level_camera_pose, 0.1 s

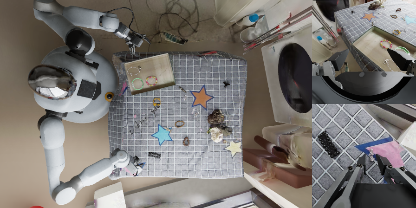R -23 1962 -412, 30 91 -30, -72 1 -69, 28. L 30 1824 296, 68 59 -45, -56 1 -83, 98. Camera 1979, 5 100 -1, 100 -5 0
R494991147530591470428501431028 L507956324568559455444501417098

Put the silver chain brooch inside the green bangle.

R494992146530591470428501431027
